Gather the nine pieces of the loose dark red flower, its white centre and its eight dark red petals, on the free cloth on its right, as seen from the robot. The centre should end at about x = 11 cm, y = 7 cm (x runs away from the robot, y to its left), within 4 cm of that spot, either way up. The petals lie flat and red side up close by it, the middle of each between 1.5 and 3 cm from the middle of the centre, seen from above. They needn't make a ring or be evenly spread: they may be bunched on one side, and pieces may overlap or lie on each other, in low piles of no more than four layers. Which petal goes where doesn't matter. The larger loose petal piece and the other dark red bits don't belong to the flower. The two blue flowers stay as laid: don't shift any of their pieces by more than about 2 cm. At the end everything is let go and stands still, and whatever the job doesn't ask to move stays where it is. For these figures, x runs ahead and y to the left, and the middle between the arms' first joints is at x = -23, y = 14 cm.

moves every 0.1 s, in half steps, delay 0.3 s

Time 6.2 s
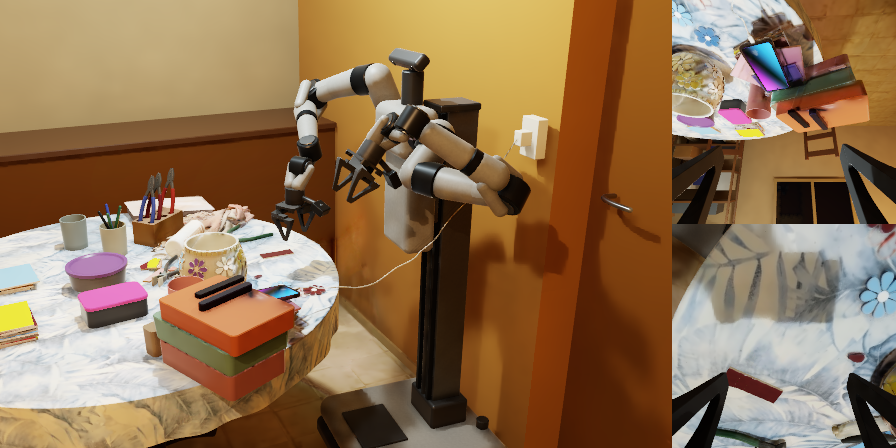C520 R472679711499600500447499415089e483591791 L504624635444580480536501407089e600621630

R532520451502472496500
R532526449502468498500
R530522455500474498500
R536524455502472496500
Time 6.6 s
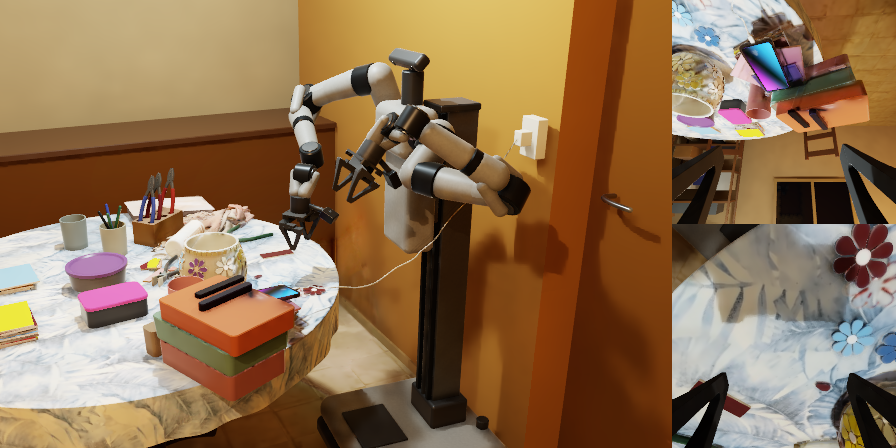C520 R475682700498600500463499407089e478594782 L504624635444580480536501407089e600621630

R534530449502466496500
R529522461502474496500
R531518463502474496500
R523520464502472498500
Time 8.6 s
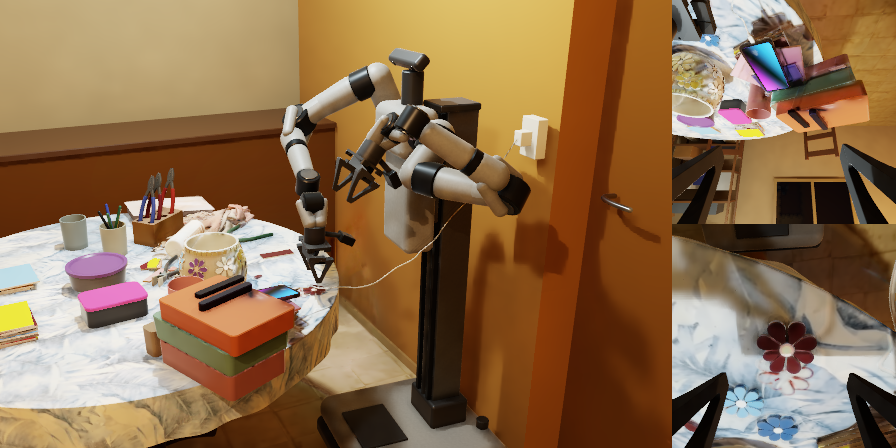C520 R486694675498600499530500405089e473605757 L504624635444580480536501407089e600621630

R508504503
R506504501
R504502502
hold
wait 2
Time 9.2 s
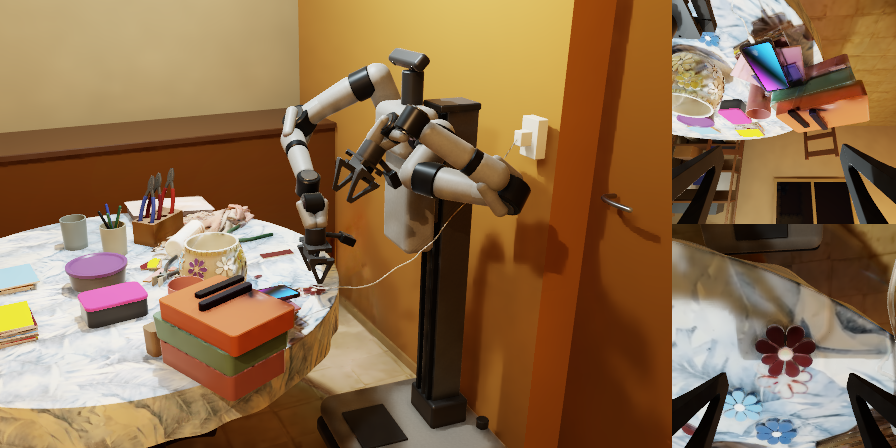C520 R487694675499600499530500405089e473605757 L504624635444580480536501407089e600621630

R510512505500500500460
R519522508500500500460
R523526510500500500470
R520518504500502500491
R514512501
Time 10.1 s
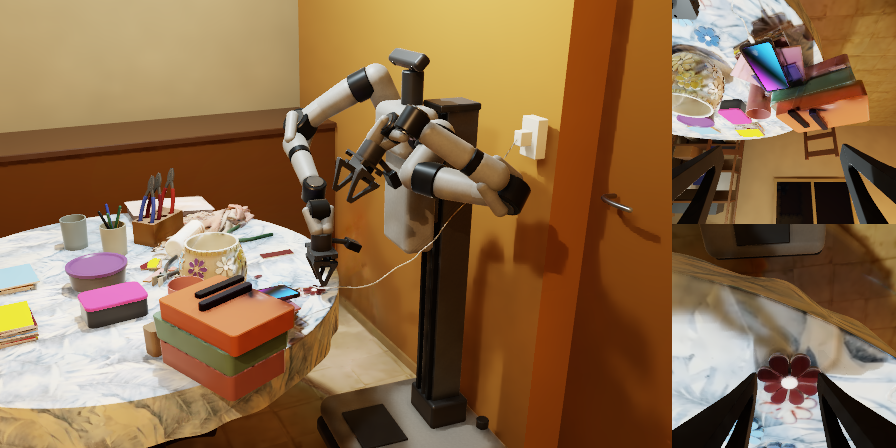C520 R491700677499600500530500405045e474608757 L504624635444580480536501407089e600621630

R506506499
R502508498
R500510498
R500506498
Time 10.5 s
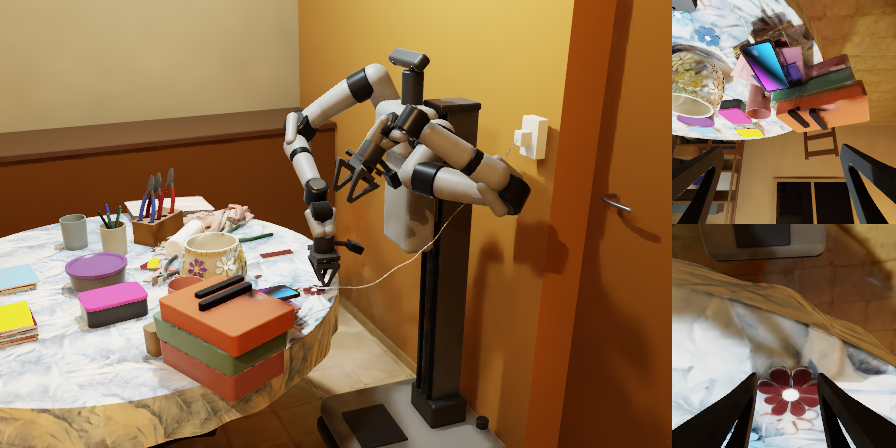C520 R492701678499600500531500405045e474609757 L504624635444580480536501407089e600621630

hold
hold
hold
hold
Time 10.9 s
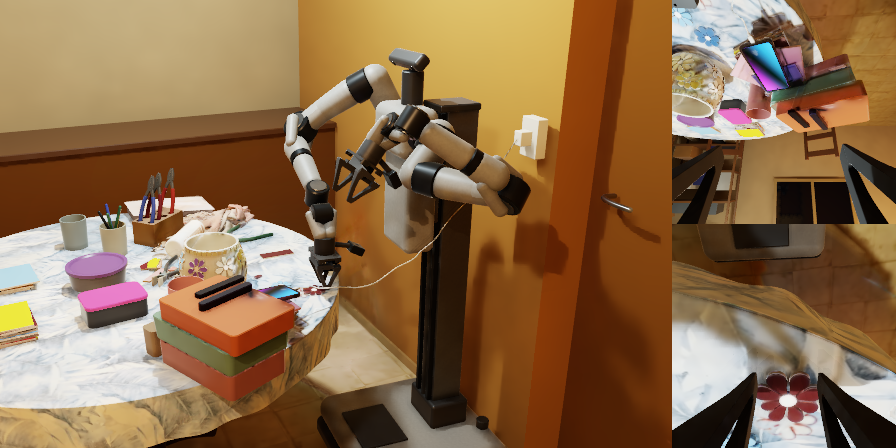C520 R493702677500600500531500405045e474610756 L504624635444580480536501407089e600621630

R498506500
R498510500
R496512500
R496510498
R494506497
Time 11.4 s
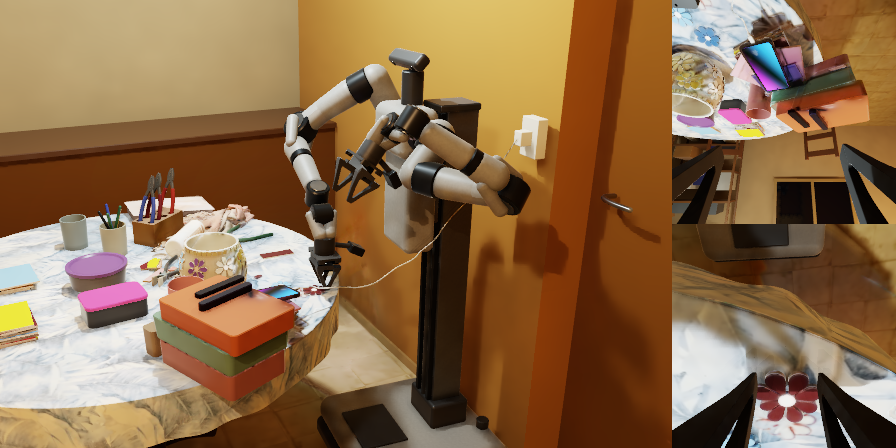C520 R492703677499600500530500405045e474610756 L504624635444580480536501407089e600621630

R490502495
R492500495
R490500495
R490502497
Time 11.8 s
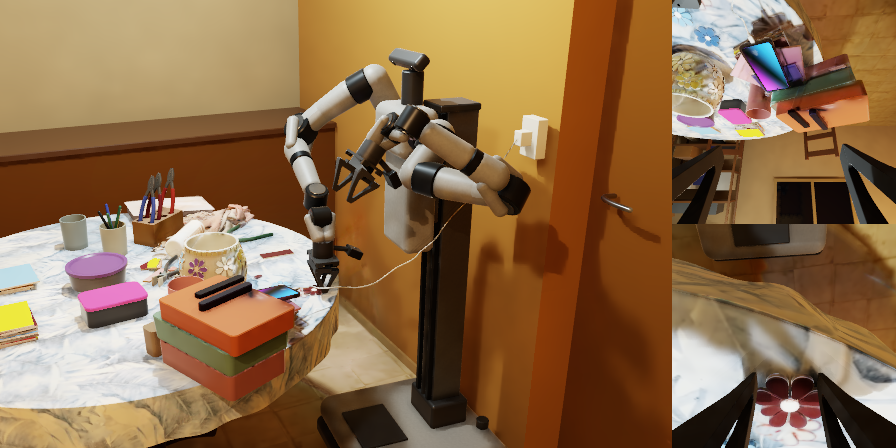C520 R491705677499600500530500404045e474611756 L504624635444580480536501407089e600621630

R490504497
R492504497
R492504497
R490504497498502500495
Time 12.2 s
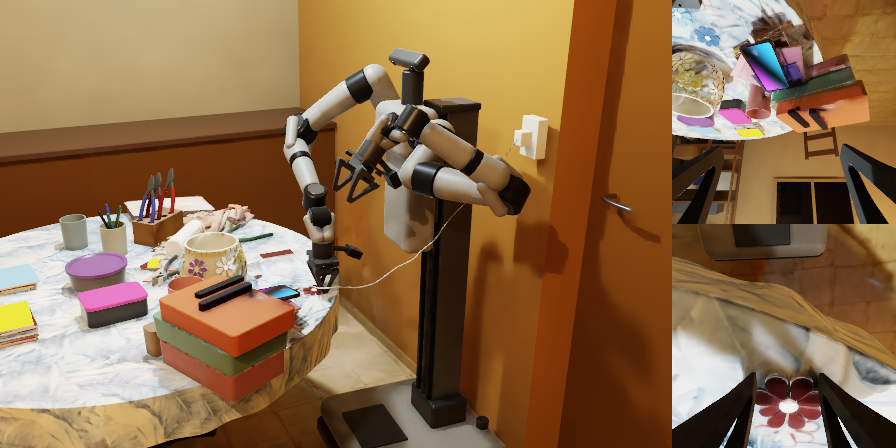C520 R491705677500600500531500405046e474611755 L504624635444580480536501407089e600621630

R490504497498502500495
R492504497498502500492
R492496495498502500492
R492498499498502500492
R494498499498502500492
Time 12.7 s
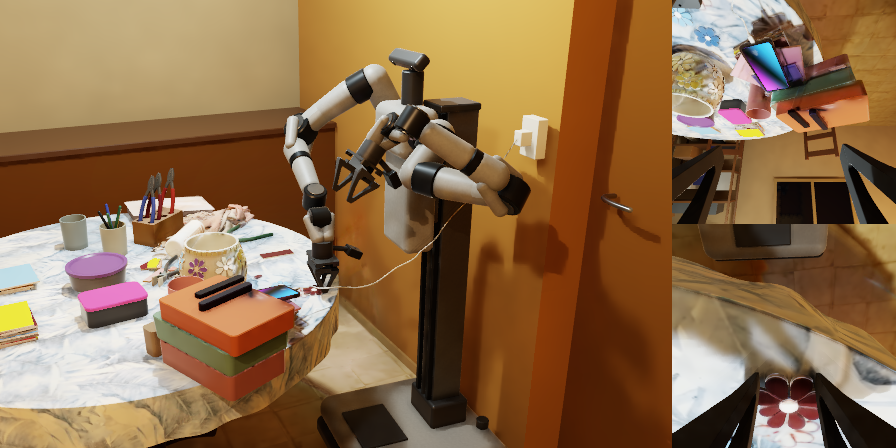C520 R491705677500600500532500405041e474611755 L504624635444580480536501407089e600621630

R494498497498502500492
R494498497498502502492
R494498499498502502492
R496498498498500500495
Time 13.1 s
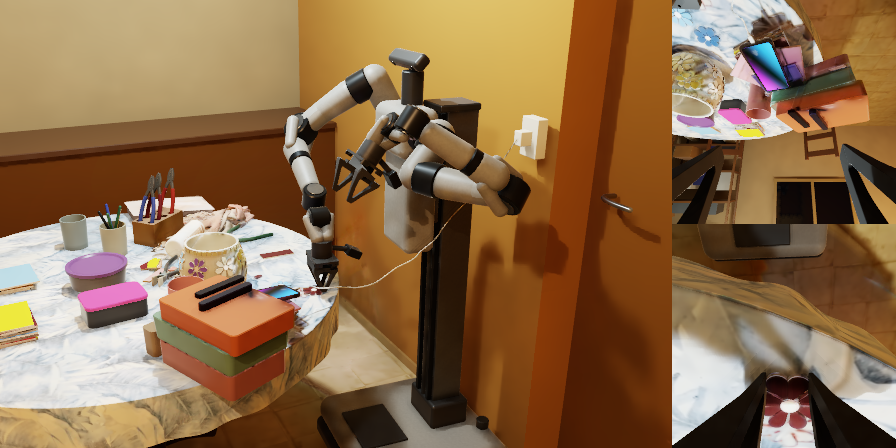C520 R491705677500600500531500405030e474611756 L504624635444580480536501407089e600621630

R498500500500500500495
R500486500500500500506
R502474502
R502476502
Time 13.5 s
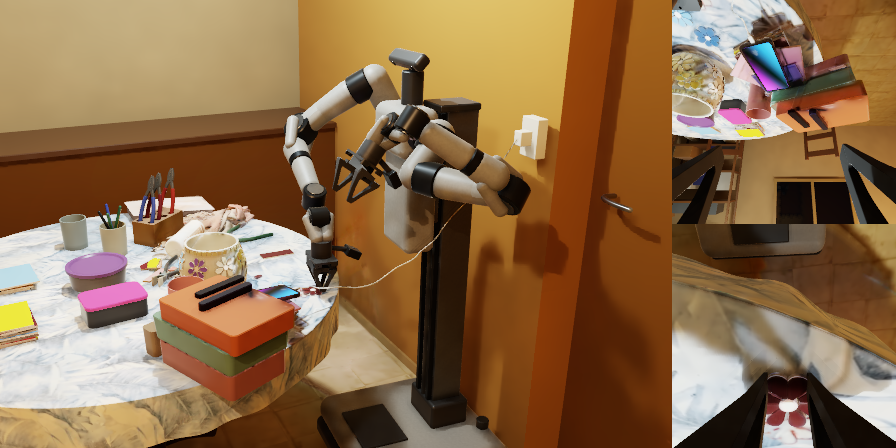C520 R490705677499600499531499405028e474611756 L504624635444580480536501407089e600621630

R496484500
R494494503
R496496502
R496496500
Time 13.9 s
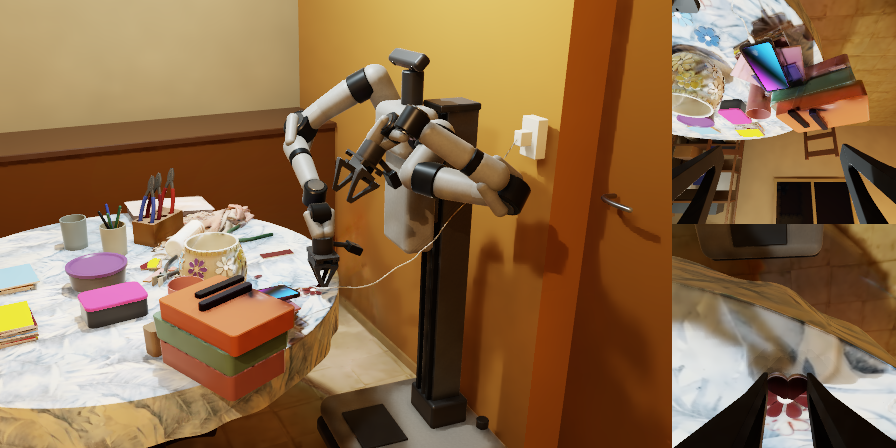C520 R491702677500600499531499405028e474609756 L504624635444580480536501407089e600621630

R496496500
R498496500
hold
hold
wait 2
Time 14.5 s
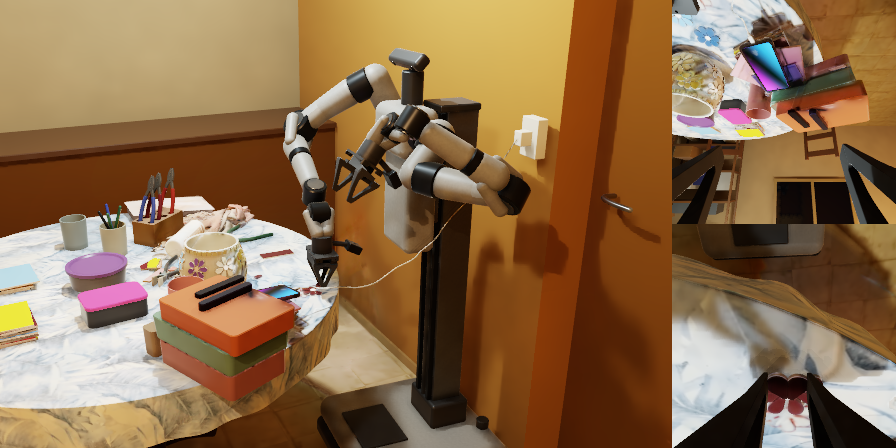C520 R491701677500600499531499405028e474609757 L504624635444580480536501407089e600621630

R489498515
R481494530
R466496551
R463498561
R472500547
R474504548
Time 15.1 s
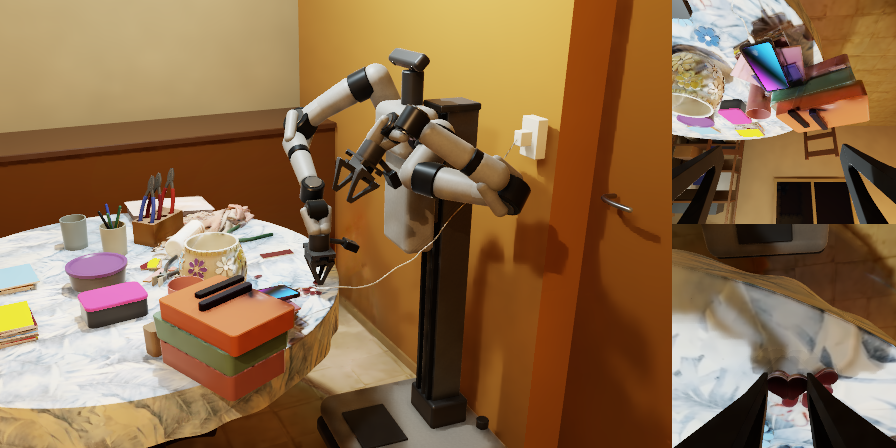C520 R488700681499600499530500405028e474607760 L504624635444580480536501407089e600621630

R477506554
R469508561
R463508561
R467510557
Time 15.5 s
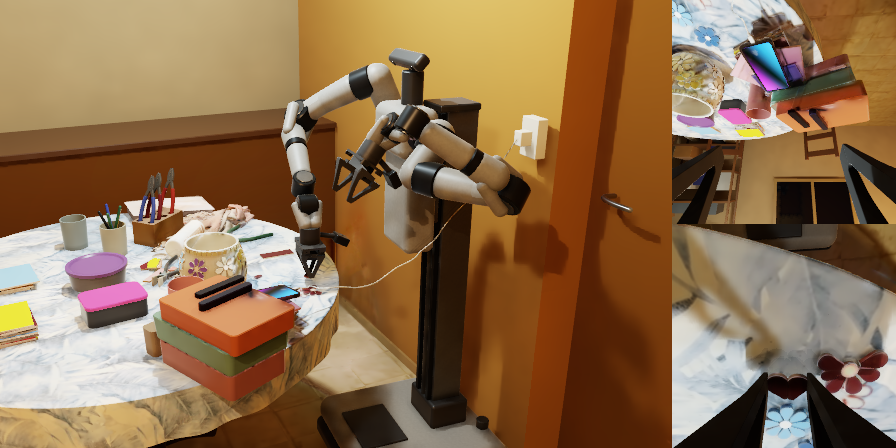C520 R482700690499600498530499405028e474602767 L504624635444580480536501407089e600621630

R469512557
R481510540
R489508529
R488508527
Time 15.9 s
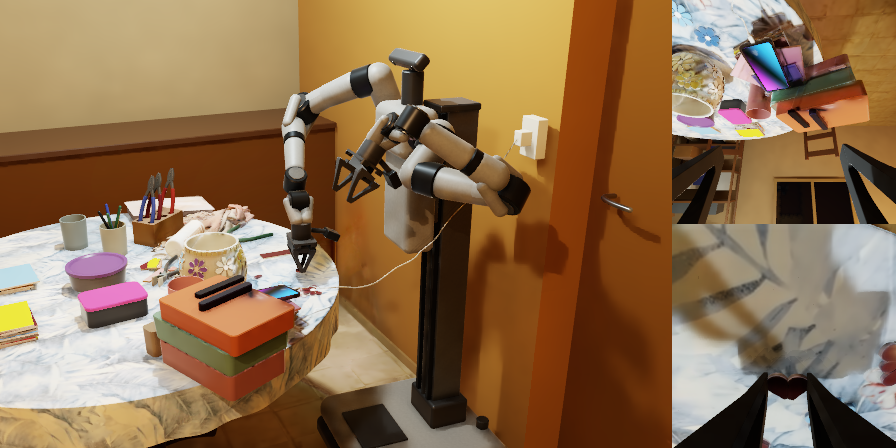C520 R475701700499600498530499405028e476598774 L504624635444580480536501407089e600621630

R487508529
R488508527
R495506516
R497506516
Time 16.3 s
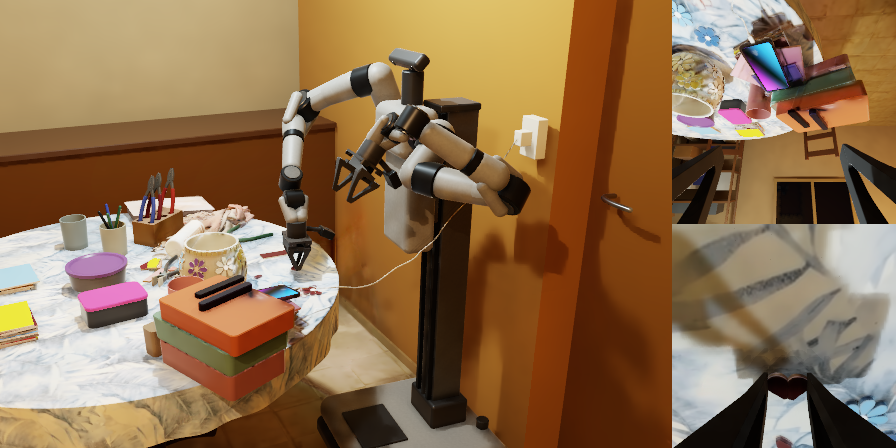C520 R472701706499600499530499405028e476597777 L504624635444580480536501407089e600621630

R497506514
R499506514
R501510510
R505514506
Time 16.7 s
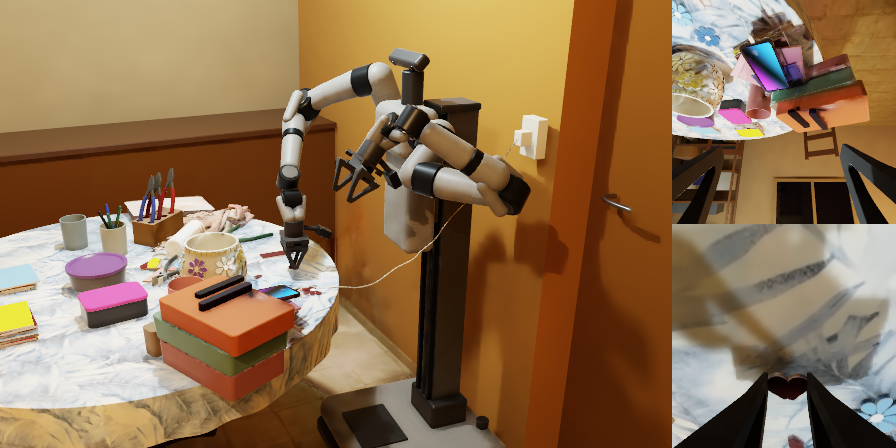C520 R470702708499600498530499405028e477596778 L504624635444580480536501407089e600621630

R504512504
R506512503
R510512501
R510512503
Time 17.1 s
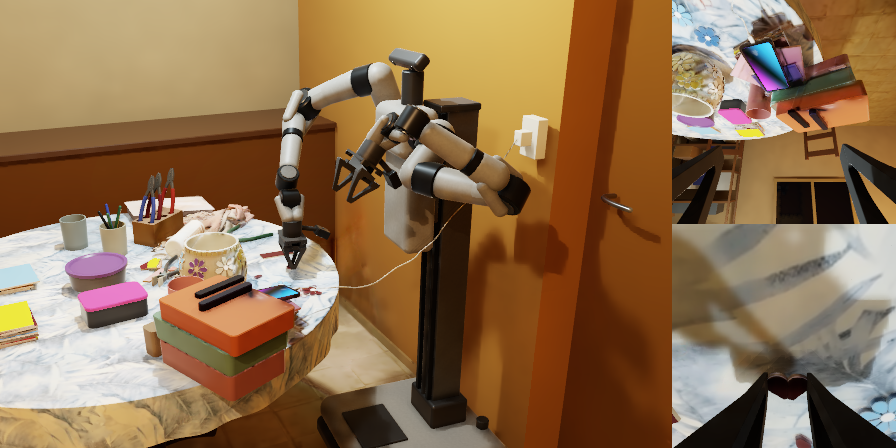C520 R468702709498600499529500404028e477596779 L504624635444580480536501407089e600621630

R510510501
R510508501
R510508501
R510508501
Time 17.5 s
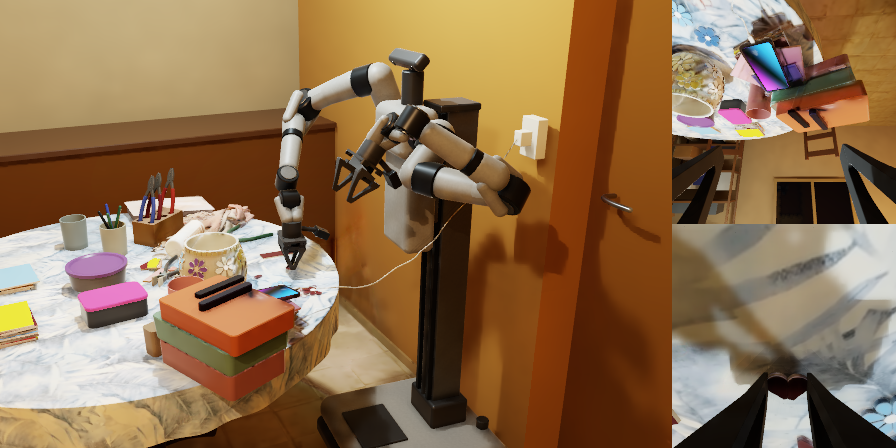C520 R468703710498600499529500404028e477596779 L504624635444580480536501407089e600621630

R508506501
R504504502500500500514
hold
R502500500
R500498500500500500495
R500498500500500500495
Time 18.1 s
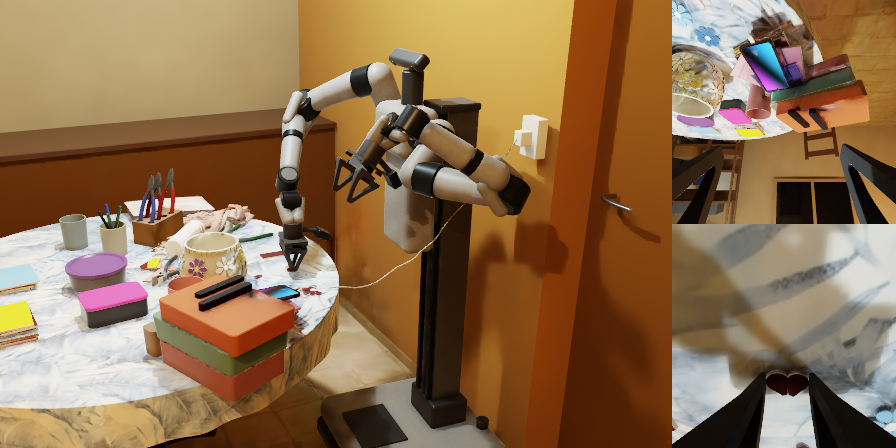C520 R469704710499600499530500405036e477597779 L504624635444580480536501407089e600621630

hold
hold
hold
R500488500
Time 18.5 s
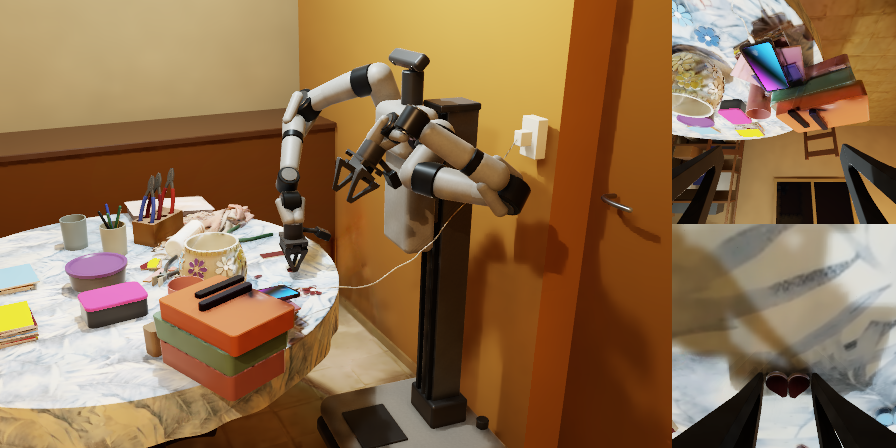C520 R469704710499600499530500405036e477597779 L504624635444580480536501407089e600621630

R500478500
R502476480500502500508
R501480464502504502508
R510486437500502500505
R513486419
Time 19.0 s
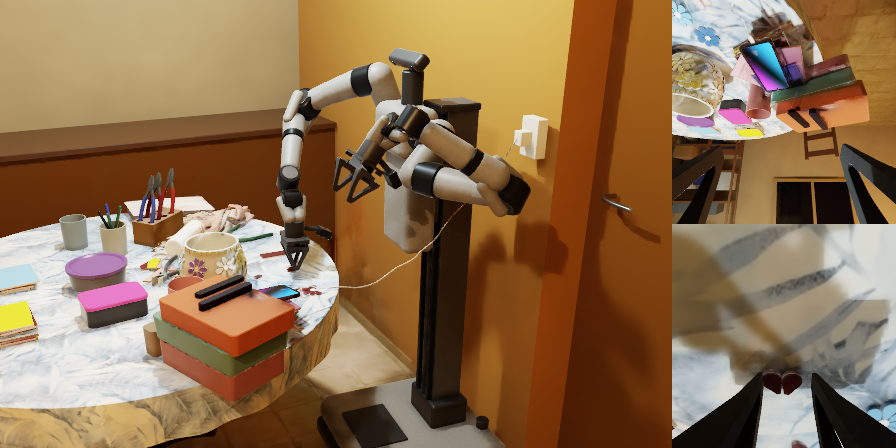C520 R471702709500600499531499405037e477596778 L504624635444580480536501407089e600621630

R512492435498502500500
R513500441
R514502434
R514500427500504500500
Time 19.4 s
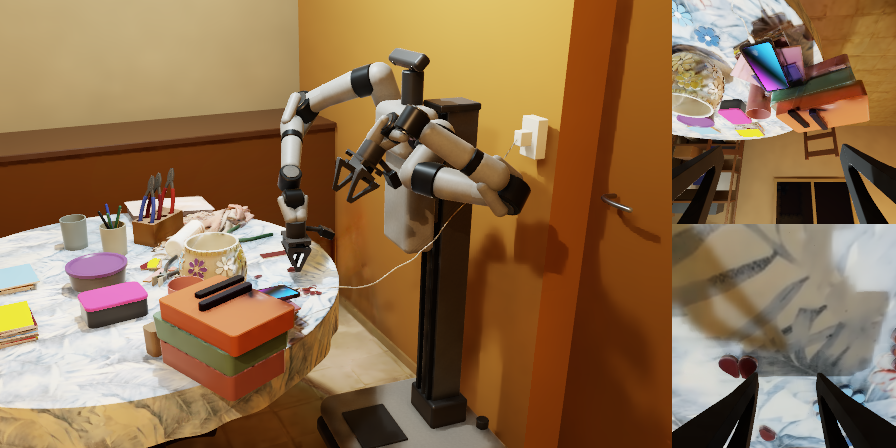C520 R473699698499600499530499405043e475598773 L504624635444580480536501407089e600621630

R516502432
R513506445
R510504453
R508502459
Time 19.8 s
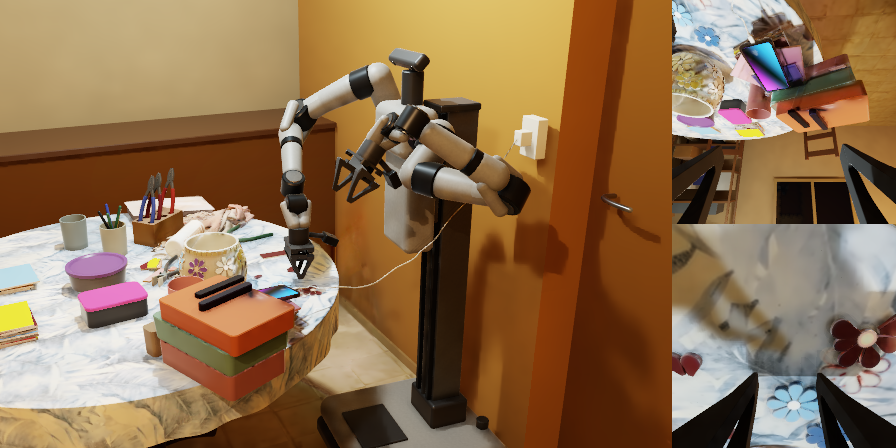C520 R475699686499600499528500404043e474603764 L504624635444580480536501407089e600621630

R504500474
R502502480500504500500
R500502482
R500500480
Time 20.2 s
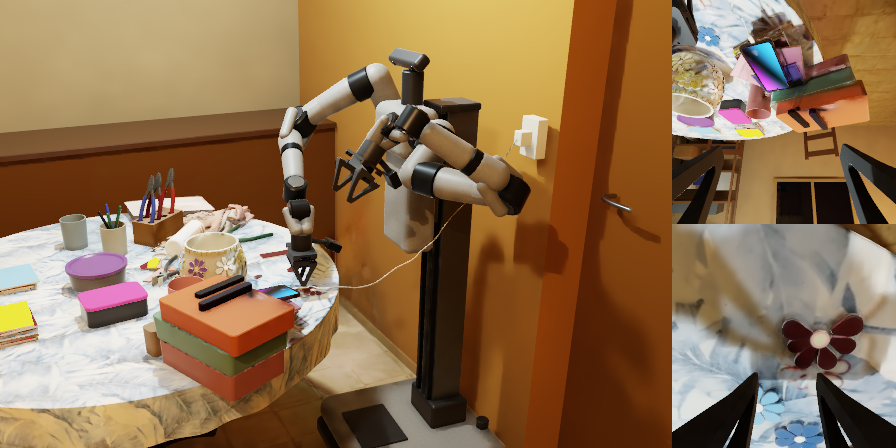C520 R477700678499600499528500404043e473606758 L504624635444580480536501407089e600621630

R502500482
R501500484
R501500486
R499504490
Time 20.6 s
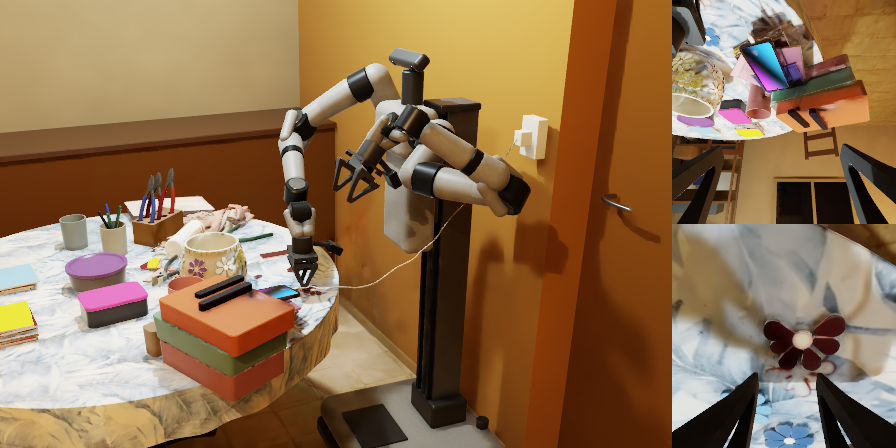C520 R478701675499600499527500404043e473608755 L504624635444580480536501407089e600621630

R497508494
R498508498
R498504498
hold
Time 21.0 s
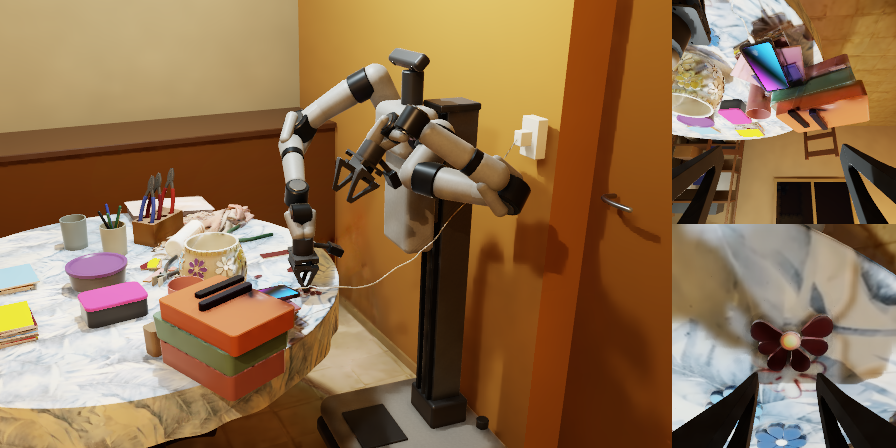C520 R478701673499600500527500404043e474609754 L504624635444580480536501407089e600621630

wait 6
R500502496
R500506496
R502508498
R504510500
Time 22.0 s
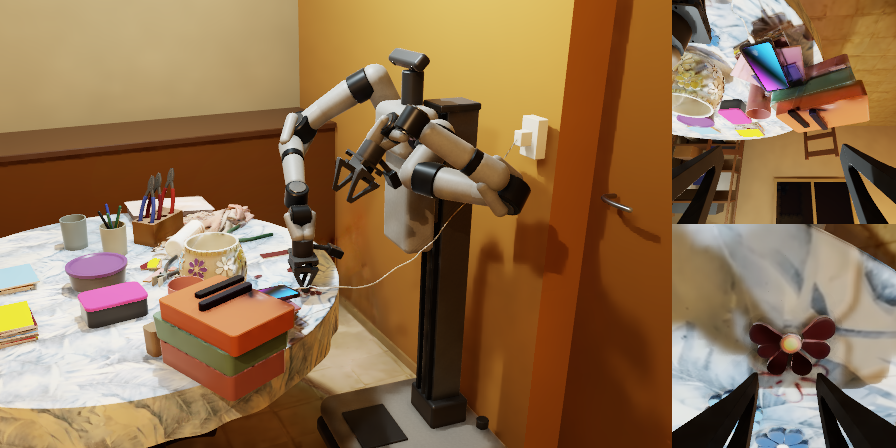C520 R478702673499600500526500404043e474609754 L504624635444580480536501407089e600621630

R506506501
R510504503
R510502503
R512504505
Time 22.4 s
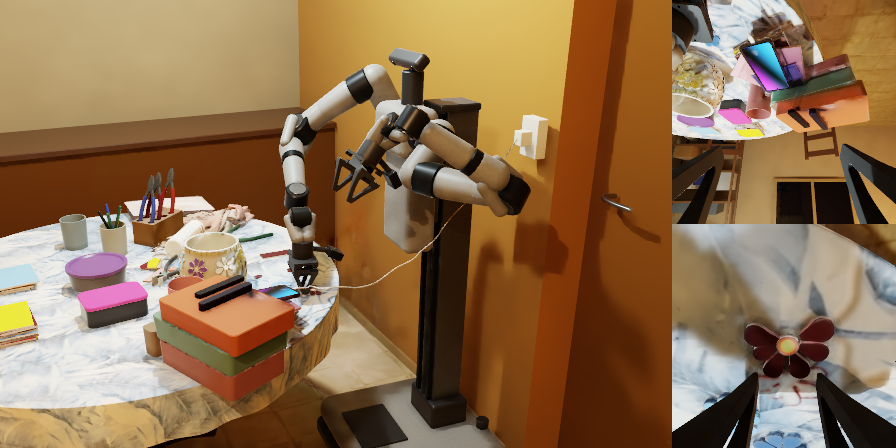C520 R478704673499600500526500403043e474610753 L504624635444580480536501407089e600621630

R510506505
R507506505
R506504503
R504504504
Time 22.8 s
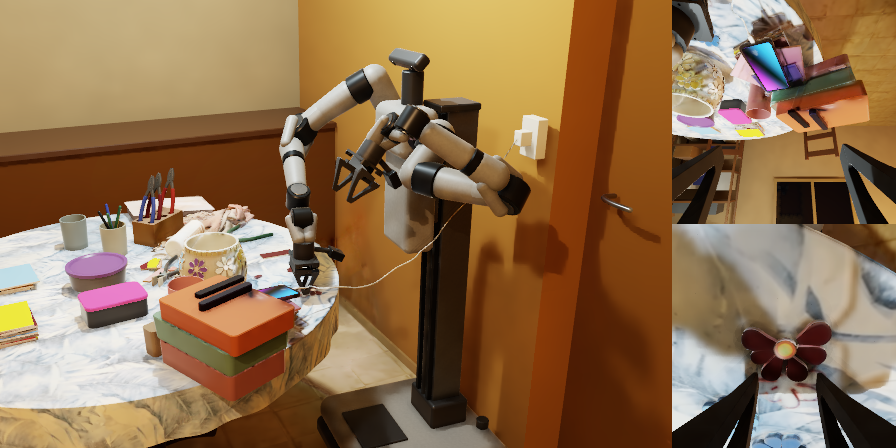C520 R479704673499600500525500403043e474611753 L504624635444580480536501407089e600621630

R504504504500500500495
R504504504500500500495
R504502502500500498492
R502500502500500498492
R502500502500500500492
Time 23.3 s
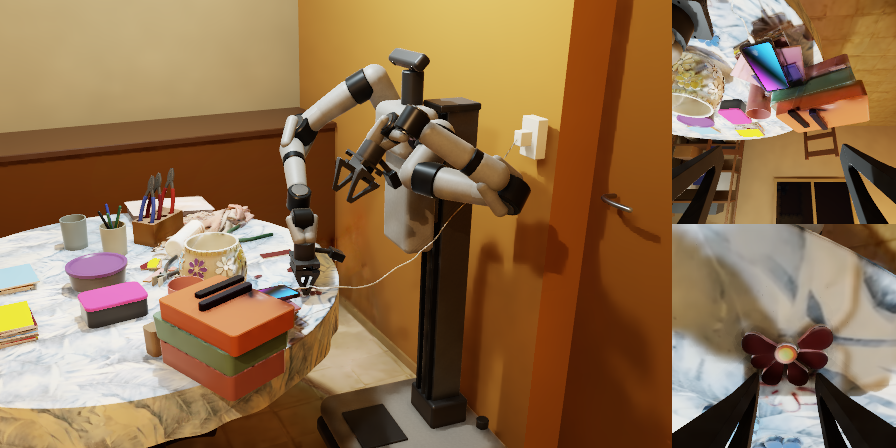C520 R479704673499600499525500403040e474611753 L504624635444580480536501407089e600621630

R498500500500500500492
R500500502500500500492
R498500502500502500492
R498500502500500500495
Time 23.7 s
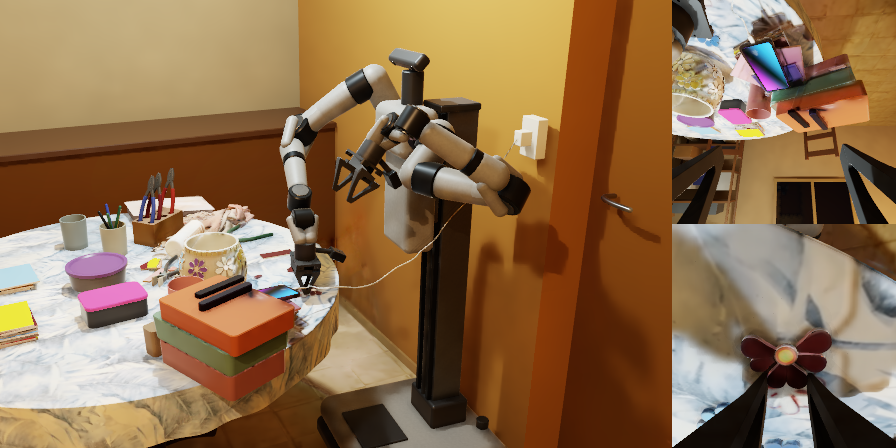C520 R480705673499600499526500403028e474611753 L504624635444580480536501407089e600621630

R498500502500500500495
R496488500500500500506
R496476500
R498476498
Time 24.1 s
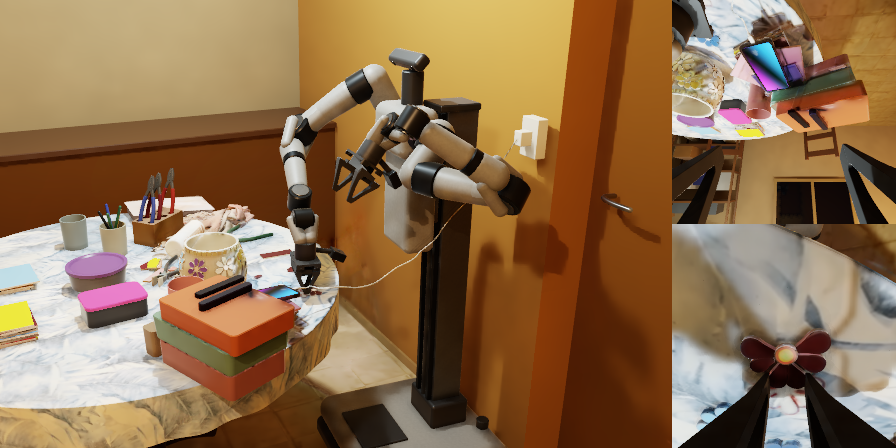C520 R480705673499600499526499403026e474611753 L504624635444580480536501407089e600621630

R494482497
R494490499
R496492498
R498492496
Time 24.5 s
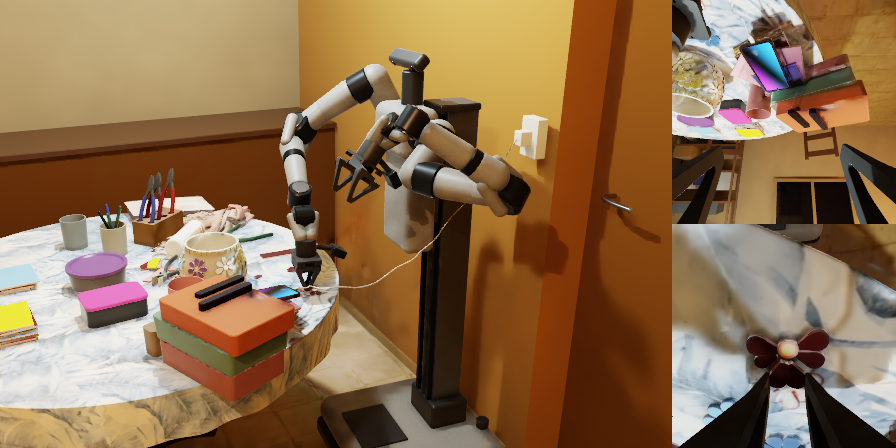C520 R480702673500600499526499403026e474610754 L504624635444580480536501407089e600621630

R498494496
R498494496
R498494496
R500496498
hold
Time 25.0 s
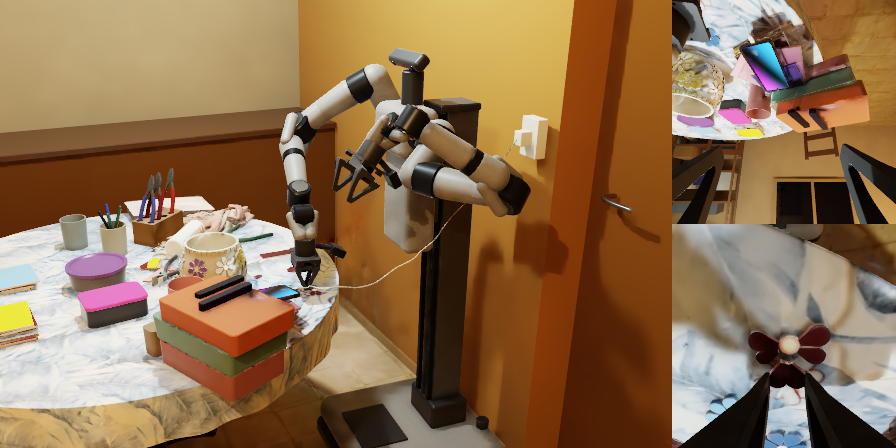C520 R480702673499600499525499403026e474609754 L504624635444580480536501407089e600621630

hold
hold
hold
R489498515
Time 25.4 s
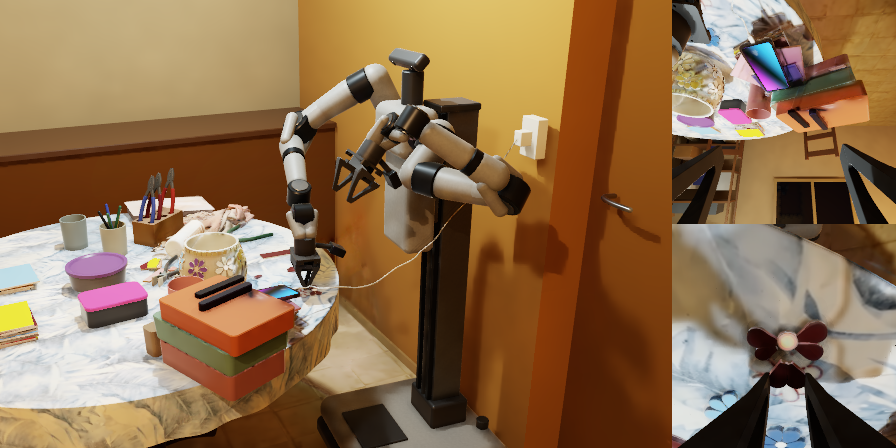C520 R480701673499600499525499403026e474609755 L504624635444580480536501407089e600621630

R479496530
R462496552
R455496560
R466498545
R466502545
R466502551
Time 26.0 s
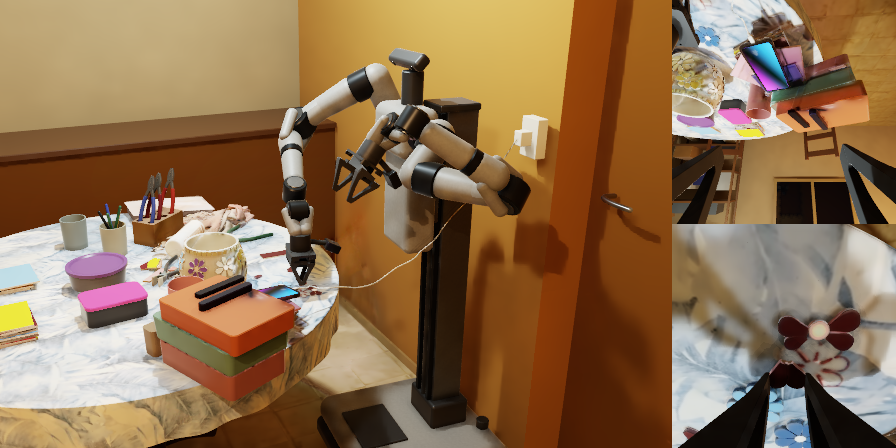C520 R475700680499600499526500403026e473606759 L504624635444580480536501407089e600621630

R459504560
R455506562
R459508558
R461510556
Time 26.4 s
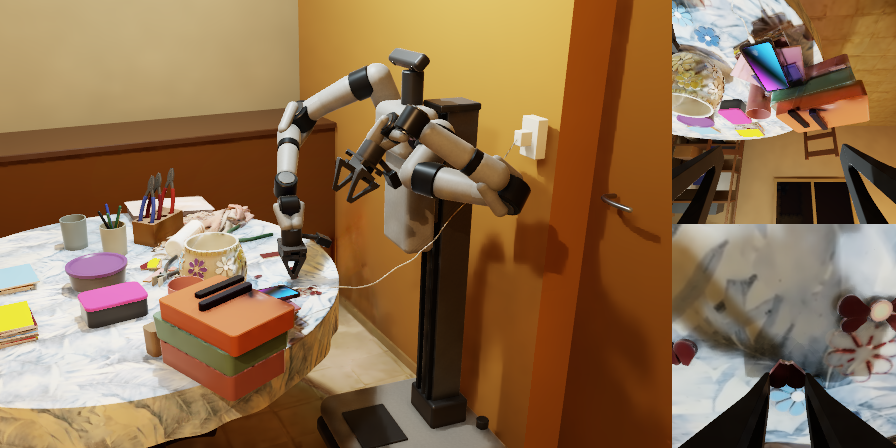C520 R469700689500600499526499403026e474603766 L504624635444580480536501407089e600621630

R471508539
R480506528
R482504526
R480504528
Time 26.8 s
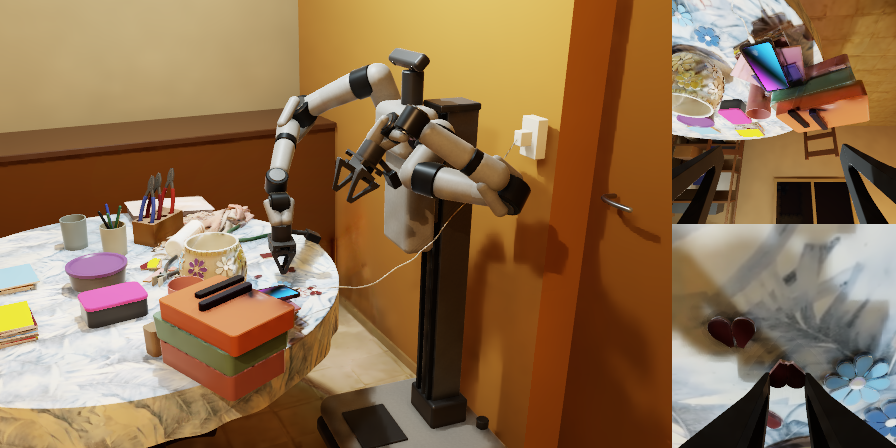C520 R462701699500600499525499403025e474600771 L504624635444580480536501407089e600621630

R480504526
R487504515
R489504513
R489502511
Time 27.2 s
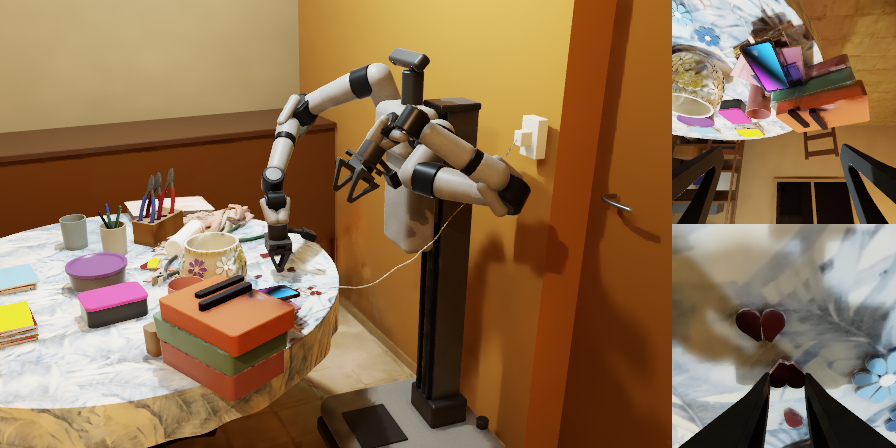C520 R459702703500600499526499403025e475599773 L504624635444580480536501407089e600621630

R491502511
R493506507
R496510502
R496510502
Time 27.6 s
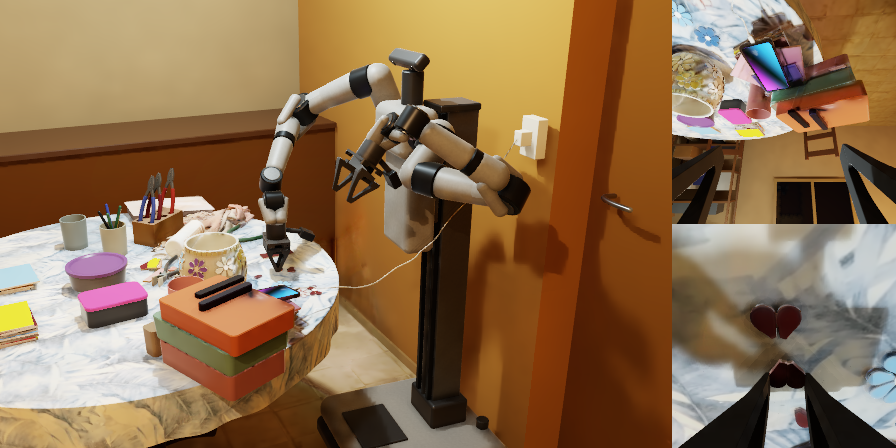C520 R458702705500600499526499403025e475599774 L504624635444580480536501407089e600621630

R498508502
R504510500
R504508500
R502506498
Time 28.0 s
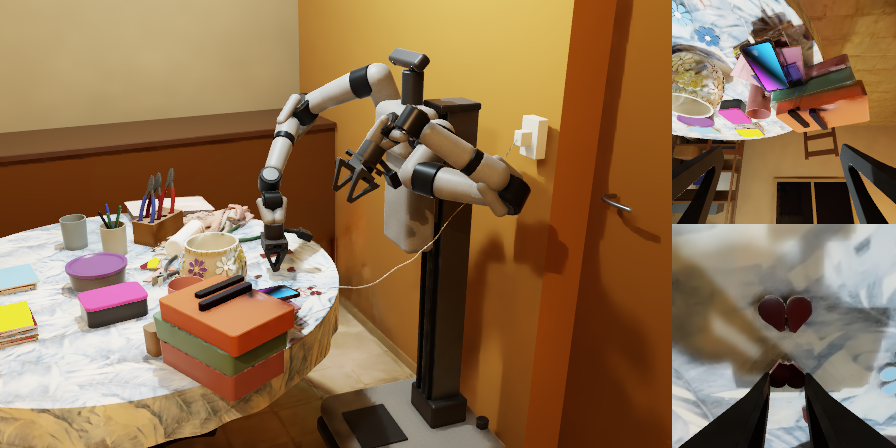C520 R456703706499600500525500403025e475599774 L504624635444580480536501407089e600621630

R502506498
R502506498
R504504498
R502502500
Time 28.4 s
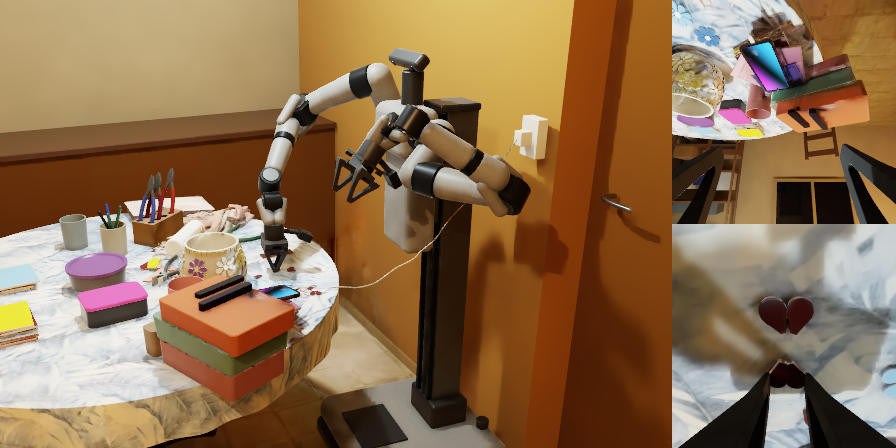C520 R456703706499600500525500403025e475599774 L504624635444580480536501407089e600621630

R502502500500500500514
R502500500
hold
R500500500500500500495
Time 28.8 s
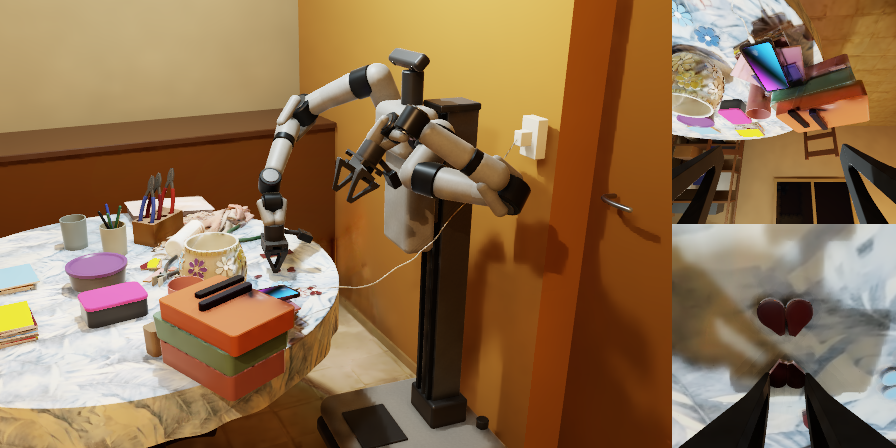C520 R456704706499600499525500403027e475600774 L504624635444580480536501407089e600621630

R498500502500500500495
hold
hold
hold
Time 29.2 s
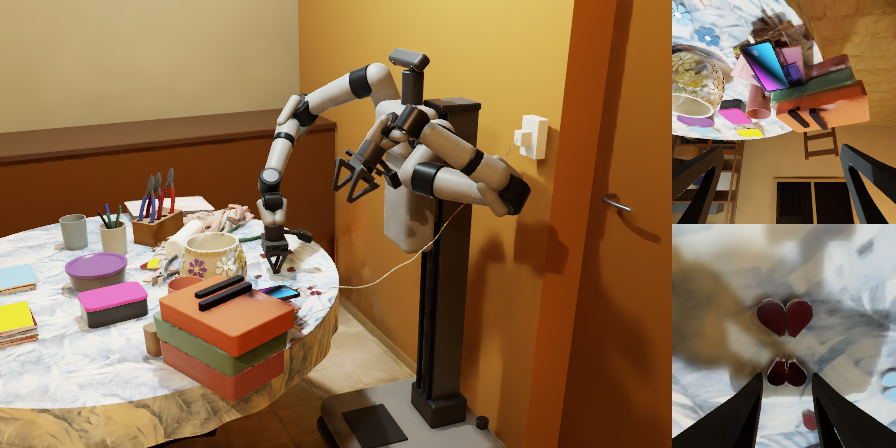C520 R456704706499600499525500403035e475600774 L504624635444580480536501407089e600621630

R500490500
R500480500
R506480495502516500510
R505484492502534502510
R511492485500542502506
R519494482502540500500
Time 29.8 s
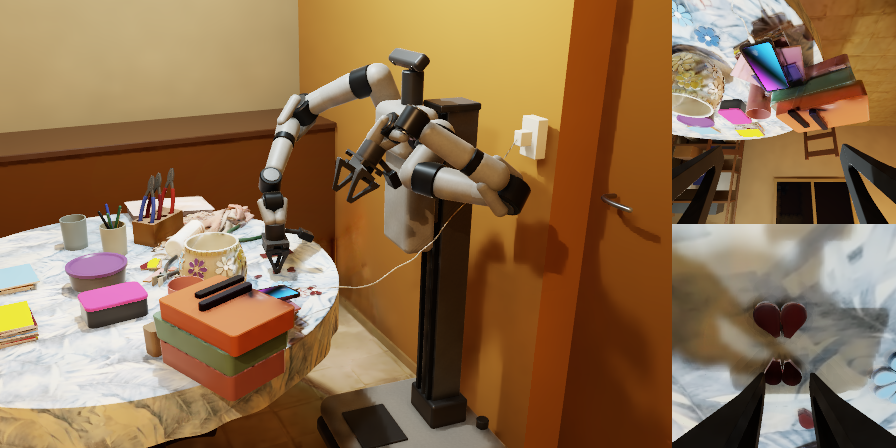C520 R457702705500600499524499403035e475599774 L504624635444580480536501407089e600621630

R528498479502540498500
R534498473502540498500
R541500466502538496500
R545500460502538496500
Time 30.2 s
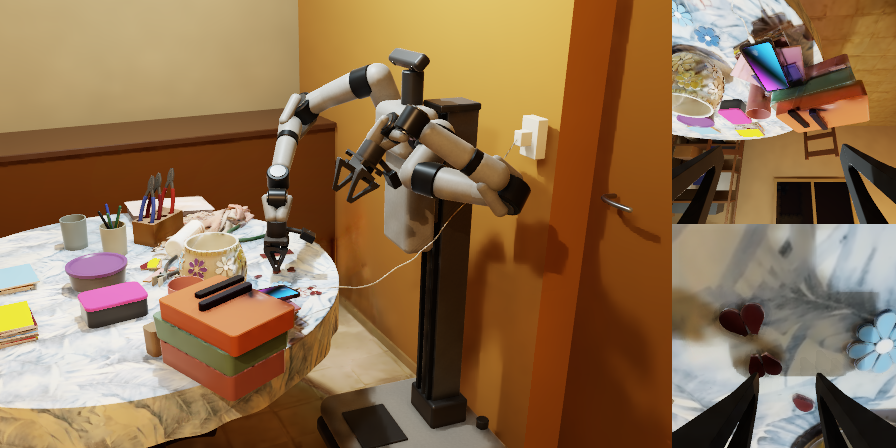C520 R458699701497600499497499400042e475599775 L504624635444580480536501407089e600621630

R546502458502538498500
R548502456500538498500
R550504453500538496500
R552504455502538496500
